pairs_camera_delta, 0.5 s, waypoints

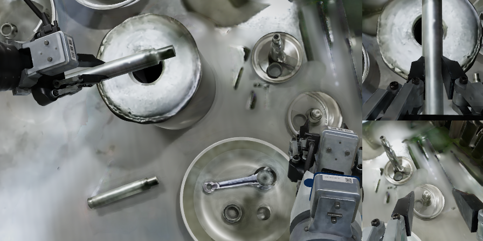R 208 9 664, 25 -56 79, 97 13 -22, 49. L -111 -71 669, 65 -5 76, 24 96 -14, 18. Camera 880, -21 -9 -97

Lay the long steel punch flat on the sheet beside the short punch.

R: grip=+2 | L: position x=-81 y=+110 z=+17 rotation rx=-0.7 ry=-0.6 rz=-3.2 grip=-18
